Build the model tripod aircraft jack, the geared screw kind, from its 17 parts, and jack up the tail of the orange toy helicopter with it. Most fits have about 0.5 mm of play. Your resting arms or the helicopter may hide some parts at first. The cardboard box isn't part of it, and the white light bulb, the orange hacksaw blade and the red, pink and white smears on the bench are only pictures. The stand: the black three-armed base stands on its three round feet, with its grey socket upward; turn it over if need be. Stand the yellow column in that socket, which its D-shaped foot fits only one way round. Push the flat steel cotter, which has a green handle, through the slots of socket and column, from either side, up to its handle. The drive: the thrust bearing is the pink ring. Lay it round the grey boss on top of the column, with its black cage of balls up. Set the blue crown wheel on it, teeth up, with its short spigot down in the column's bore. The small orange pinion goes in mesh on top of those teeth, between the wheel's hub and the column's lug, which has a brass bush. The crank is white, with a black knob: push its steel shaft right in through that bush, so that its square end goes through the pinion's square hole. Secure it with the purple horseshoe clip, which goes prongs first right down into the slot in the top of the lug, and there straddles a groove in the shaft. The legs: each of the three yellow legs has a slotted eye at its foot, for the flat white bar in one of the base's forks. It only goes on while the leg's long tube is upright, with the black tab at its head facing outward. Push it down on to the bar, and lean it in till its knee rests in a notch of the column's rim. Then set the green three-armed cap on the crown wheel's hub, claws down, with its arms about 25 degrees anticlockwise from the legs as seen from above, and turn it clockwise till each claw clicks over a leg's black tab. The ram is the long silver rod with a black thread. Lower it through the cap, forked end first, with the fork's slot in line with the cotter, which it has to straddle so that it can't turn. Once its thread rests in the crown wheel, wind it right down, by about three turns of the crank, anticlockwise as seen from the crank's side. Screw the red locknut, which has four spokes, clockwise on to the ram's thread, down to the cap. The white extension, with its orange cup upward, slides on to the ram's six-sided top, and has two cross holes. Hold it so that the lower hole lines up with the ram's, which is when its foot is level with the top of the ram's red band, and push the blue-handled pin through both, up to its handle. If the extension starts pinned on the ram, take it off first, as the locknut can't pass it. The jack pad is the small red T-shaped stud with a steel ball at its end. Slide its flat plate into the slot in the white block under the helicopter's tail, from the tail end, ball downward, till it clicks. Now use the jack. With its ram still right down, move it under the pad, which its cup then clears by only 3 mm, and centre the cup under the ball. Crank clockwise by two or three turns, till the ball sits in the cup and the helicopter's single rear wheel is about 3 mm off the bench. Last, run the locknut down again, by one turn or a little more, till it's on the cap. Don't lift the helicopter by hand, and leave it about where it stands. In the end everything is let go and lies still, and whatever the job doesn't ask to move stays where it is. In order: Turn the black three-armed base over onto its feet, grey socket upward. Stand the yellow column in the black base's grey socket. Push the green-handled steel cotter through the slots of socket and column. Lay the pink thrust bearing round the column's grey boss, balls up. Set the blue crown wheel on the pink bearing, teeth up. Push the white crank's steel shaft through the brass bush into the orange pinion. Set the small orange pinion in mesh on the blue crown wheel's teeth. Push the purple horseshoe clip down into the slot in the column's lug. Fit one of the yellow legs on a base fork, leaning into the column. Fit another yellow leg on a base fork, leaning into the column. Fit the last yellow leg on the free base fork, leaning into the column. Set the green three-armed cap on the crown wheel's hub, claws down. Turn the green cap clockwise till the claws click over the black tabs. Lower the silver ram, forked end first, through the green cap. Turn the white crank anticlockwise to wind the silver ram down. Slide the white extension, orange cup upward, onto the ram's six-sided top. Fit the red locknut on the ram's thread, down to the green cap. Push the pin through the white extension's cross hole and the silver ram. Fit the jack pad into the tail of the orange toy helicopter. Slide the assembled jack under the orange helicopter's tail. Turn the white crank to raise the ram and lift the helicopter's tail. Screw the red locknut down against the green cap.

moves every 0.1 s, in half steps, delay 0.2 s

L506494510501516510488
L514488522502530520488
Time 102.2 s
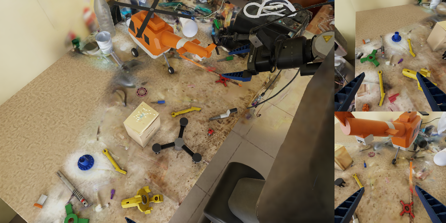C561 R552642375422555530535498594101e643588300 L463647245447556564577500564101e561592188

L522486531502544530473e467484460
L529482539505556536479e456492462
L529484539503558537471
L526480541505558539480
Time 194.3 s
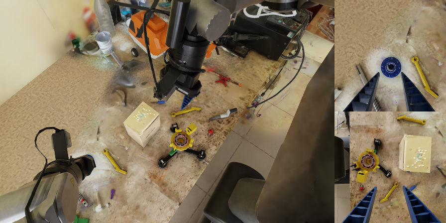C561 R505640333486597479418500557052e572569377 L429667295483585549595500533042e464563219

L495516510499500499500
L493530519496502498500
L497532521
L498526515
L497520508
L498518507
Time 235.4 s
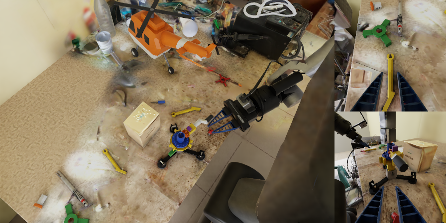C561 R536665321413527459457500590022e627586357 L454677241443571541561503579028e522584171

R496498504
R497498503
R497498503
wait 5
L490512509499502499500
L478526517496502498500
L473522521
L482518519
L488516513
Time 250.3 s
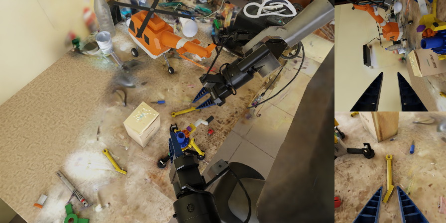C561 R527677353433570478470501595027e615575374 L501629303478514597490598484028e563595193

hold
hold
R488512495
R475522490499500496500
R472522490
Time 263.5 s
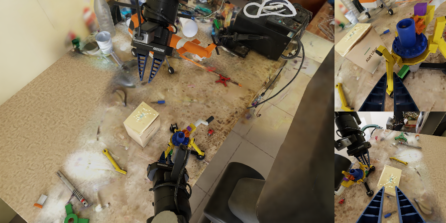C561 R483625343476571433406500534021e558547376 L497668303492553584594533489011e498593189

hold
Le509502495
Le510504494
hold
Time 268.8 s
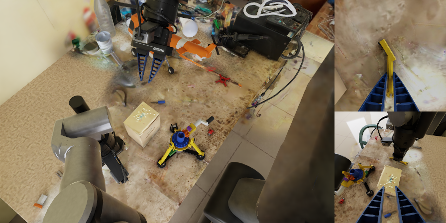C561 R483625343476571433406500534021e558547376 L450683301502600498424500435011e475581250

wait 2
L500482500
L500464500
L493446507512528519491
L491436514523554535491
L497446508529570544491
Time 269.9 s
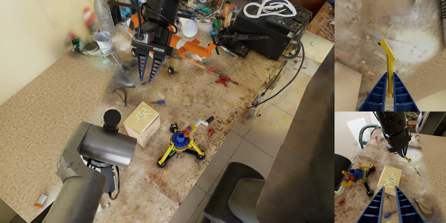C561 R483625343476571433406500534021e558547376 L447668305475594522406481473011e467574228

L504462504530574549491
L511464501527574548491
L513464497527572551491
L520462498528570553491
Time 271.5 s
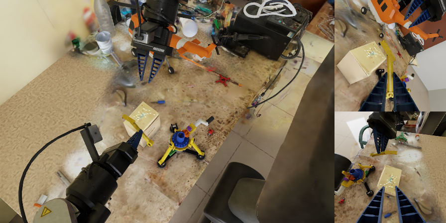C561 R483625343476571434406498533021e559547377 L481639311545533583570429491010e484591205

R544498459508460536505 L560482516517568565491e473486545
R550496453509456537506 L568470517522570561491
R547496453508456539500 L574466512521574559491
R547496453508456539500e544516514 L563472508517560546491
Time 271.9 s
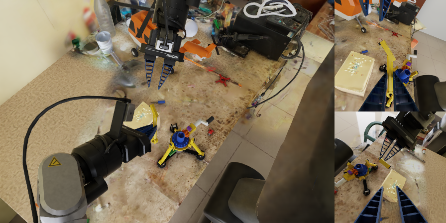C561 R491624336477569432403475508026e566546380 L492637313560551562580471447010e477587214

R547498456508458539500e543518513 L546478507514546533491
R547496453506458540500 L525490502506524516491
R548498455508458539500 L508494503502508506491
R538496464507466529500
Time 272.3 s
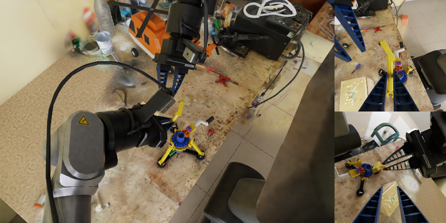C561 R500624327480567429418449475028e574548383 L503632315563564544558499419010e472583221

R527498473504474520500
R512498487502488511500 Le493488498
R504500496 Le493488498
hold
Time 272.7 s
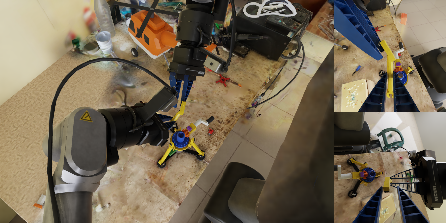C561 R507623321483567428436436456028e579549384 L503632315563564544557500418011e472582222

hold
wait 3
R498514489498498504500
R494530476495498507500
R496532474494500505500
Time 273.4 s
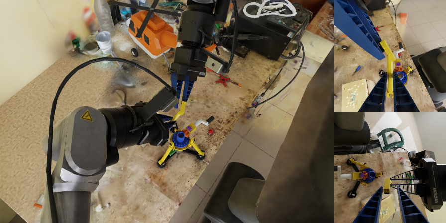C561 R507624320482566427438435456028e579549384 L503632315563564543557500418011e471581222

R497524479
R497516484
R498512486
R501508492499498499472
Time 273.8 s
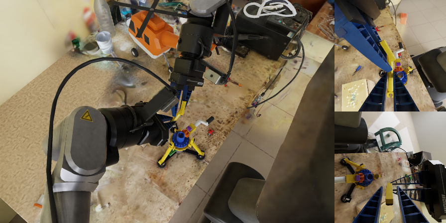C561 R506629316480564426440432458028e578553383 L503632315563564543557500418011e471581222

R502504496499500499472
R501502499500500500485
R501500499500500500491
R501500499500500500491
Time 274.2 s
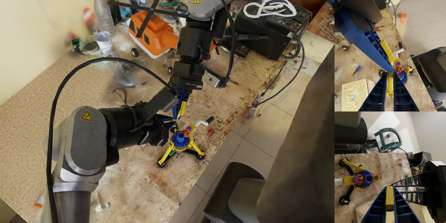C561 R505630315480564426440432458010e577555383 L503632315563564543557500418011e471581222

R501500499500500500491
hold
hold
hold
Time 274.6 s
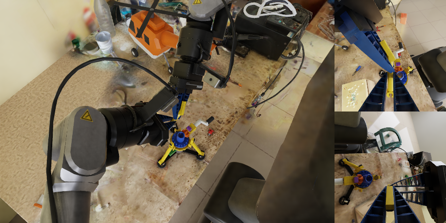C561 R506630315480564426440432458010e577554383 L503632315563564543556500417010e471581222

hold
L500500500499498499514
L500500500499498499512
L500500500500500500509
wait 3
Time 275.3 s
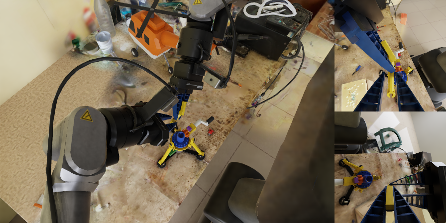C561 R506630315480564426440432458010e577554383 L503632315563564543557500418021e471581221

L491490492
L481480488
L455492479504488499500
L435508475507474496500
L421544468506458492500
L415564474509448489500
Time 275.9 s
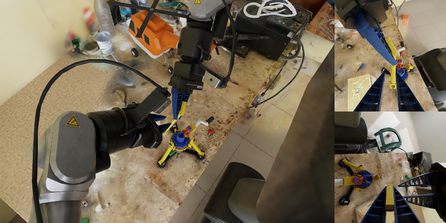C561 R506630315480564426440432458010e577554383 L497630312561563548561502421021e471580217

L414576469511444488500
L414574469511442488500
L432562472506454489500
L453546480506466492500
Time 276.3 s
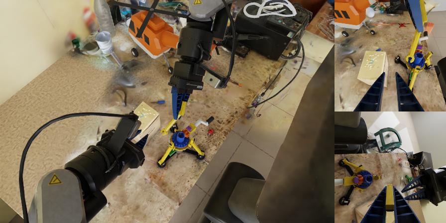C561 R506630315480564426440432458010e577554383 L480641308543554572585503448021e479585203

L475522493504484496500
L493510495
hold
hold
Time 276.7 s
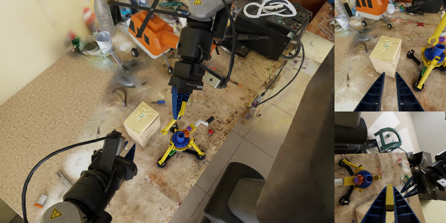C561 R506630315480564426440432458010e577554383 L471649304530550581594500465021e486589199

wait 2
R500472500
R500442500
R498422510506506489491
R497418521511514477491
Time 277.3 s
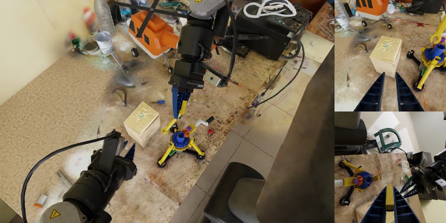C561 R506627315480564426439432458010e577552383 L471649305530550581594500465021e486590199

R497466532519518464491
R498518540522524456491
R499558541523526450491e444498482
R499570541523526450491e436514479
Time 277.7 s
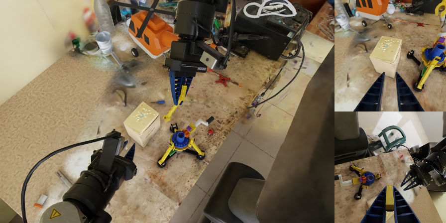C561 R506617319486574434421452463010e575541383 L471649305530550581594500465021e486590199

R498590534521526455491
R499604533519524459491
R503614521513516470491
R503618513507508481491
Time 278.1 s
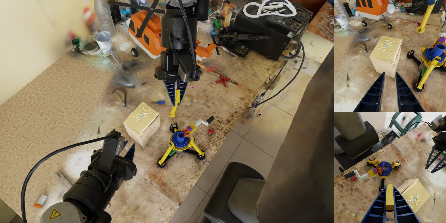C561 R506633327502585447404487476010e562544378 L471649305530550581594500465021e486590199

R507598505502504490491e482574476
R506574500e495562483
R502536496
R502512496
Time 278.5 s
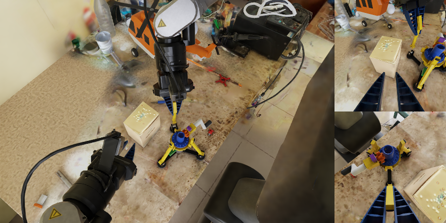C561 R506654330509587451402500481010e554555373 L471649305530550581594500465021e486590199

hold
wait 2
R500504500
R500508500501498501491
R500508500
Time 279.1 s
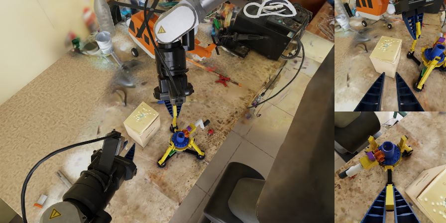C561 R506657330509587451402500482010e554559372 L471649305530550581594500465021e486590199

R501508499
R503510500
R501510501
R500510500
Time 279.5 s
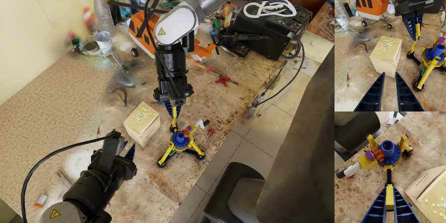C561 R506658330509587451402500481010e554560371 L471649305530550581594500465021e486590199

R500510500
R500506500
hold
hold
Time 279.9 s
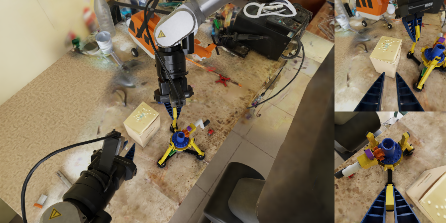C561 R506659330509587451402500481010e554561371 L471649305530550581594500465021e486590199

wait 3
R500506500
R500508500
R500508500
R500508500
R500510500
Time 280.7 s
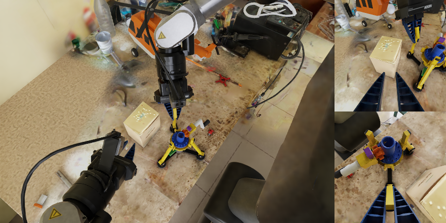C561 R506661330509587451402500481010e554561370 L471649305530550581594500465021e486590199

R500508500
R500504500
hold
hold
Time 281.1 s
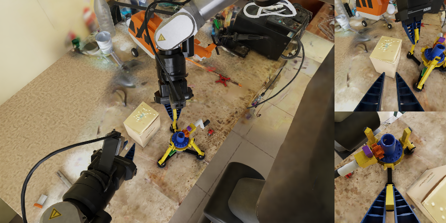C561 R506662330509587451402500481010e553562370 L471649305530550581594500465021e486590199

hold
R500502494513500502491
R502502490524500503491
R502500493517496504491
R502500493515496505491
R502500490520500504491
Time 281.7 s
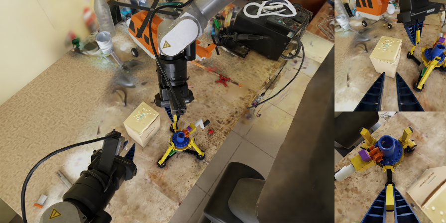C561 R506662329508591460402500481010e552559370 L471649305530550581594500465021e486590199

R503500492520498504491e495492497
R502502493517496504491e497502497
R501502492514498504491
R502502493515500502491
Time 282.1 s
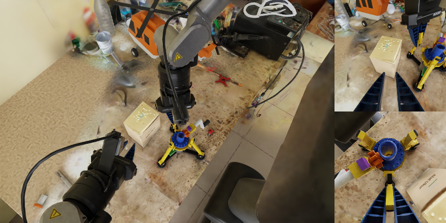C561 R507663327506596472402500481010e550555369 L471649305530550581594500465021e486590199

R502502493513498502491
R502502493513498502491e495510494
R502502493515500502491e496516493
R502502493515500502491
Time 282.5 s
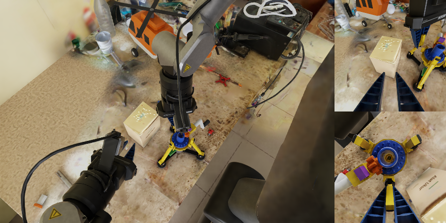C561 R507663326504598481402500481010e548554368 L471649305530550581594500465021e486590199

R502502493513498502491
R502502493514498504491
R502504493515498502491e491516487
R502504493515498502491e492522485
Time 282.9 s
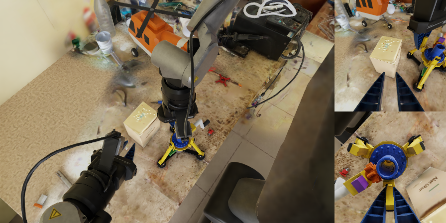C561 R507664324502599490402500481010e546556366 L471649305530550581594500465021e486590199

R500502494513500502491
R500500497507500502491
hold
hold
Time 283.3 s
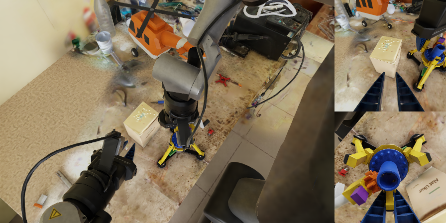C561 R507665323500600501402500481010e544558363 L471649305530550581594500465021e486590199

hold
hold
R500500500501500499514 L487498488501482499518
R500500500501500499512 L473494476504464496518
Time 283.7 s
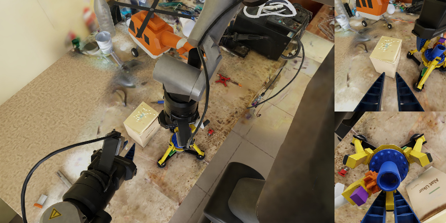C561 R507665323500600501402500481010e544558363 L471649305530550581594500465021e486589198

R500482500500500500509 L461500449504446496530
R500464503e512490516 L451500439507432496522
R517428504492516509508e542472548 L449508428506430495512
R540404502485530516508 L449514422503430495500
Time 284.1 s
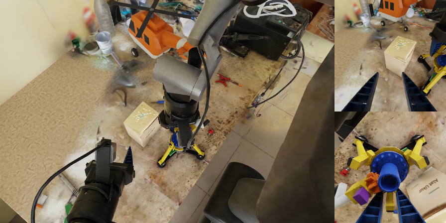C561 R508662323501600502402501481021e545557364 L463647300505546589600499495051e493588188

R566404503473540518506 L446528415500434497500
R543444500481526512500 L476524443499464499500e483460478
R554452500475530511500 L471534437496462496500
R566460484453536510500 L449544422496444498500
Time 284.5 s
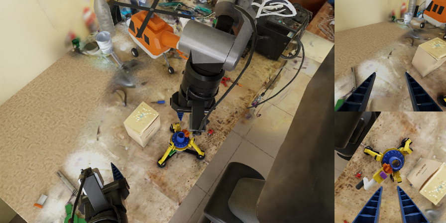C561 R514647323490599492401490500028e557550375 L452649286466543584592496540058e501583177

R585476478439536506500 L448568405492434497500
R581500477435532502500e663506518 L457572418493432495500
R578512474433530500500e640512501 L459570427495430494500
R557528492439538509500 L465568440496428496500
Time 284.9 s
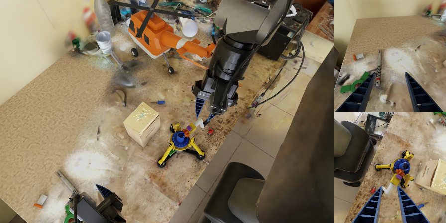C561 R526639319479591465404487525029e583546385 L442658271438546564571497570058e500582177

R542538505444542518500 L465564448496428498500e550590581
R505548527464548532500e629582453 L475550466496444498500
R492546539480546531500e611574453 L485522484499474499500
R475558559489554539500e625598427 L485516486500480500500
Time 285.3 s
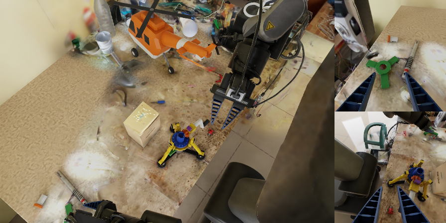C561 R536641314464568436410495544029e607552383 L433673256415550519522500598058e509599190

R484552554497544527500e599580434 L490512485499484501500
R483548553503542524500e585574427 L499506499500494500500
R479540545506534522500
R486522520502518511500
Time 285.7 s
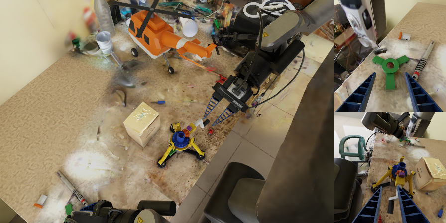C561 R531648321436553445427479565029e623565374 L431677253414550508509500600058e511604196

R498508507500506500500
hold
Re506502495
Re506504492
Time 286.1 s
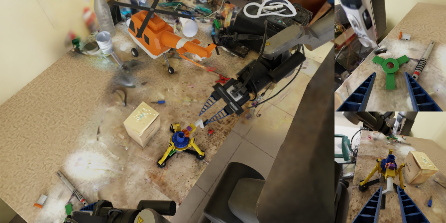C561 R528652325426549453436473572029e630573366 L431677253414550508509500600058e511604197

hold
hold
hold
R491510492501502504500 L483508502
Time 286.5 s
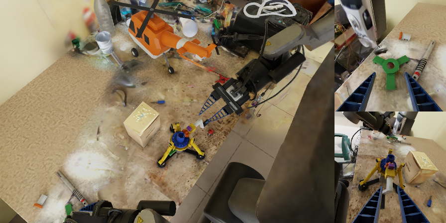C561 R528652325427549453436473572029e630574365 L431677253414550508509500600058e511604197

R477520486502502509500 L467518505
R474522486501502507500 L466516506501498499500
R479516489 L476514506
R484510491 L483510505
R486510494 L487510503
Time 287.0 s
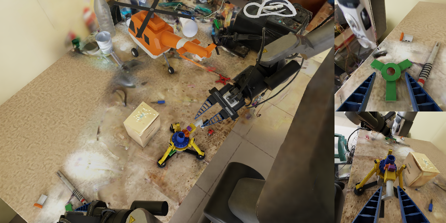C561 R525655323424546455438469572029e629579362 L426680253414550507509500600058e508604199

R490506498500500500471 L493506504500500500460
R496502501500500500471 L497502503500500500460
R500502503501500499484 L501500504501500499460
R500502500501500499487 L501500504501500499462
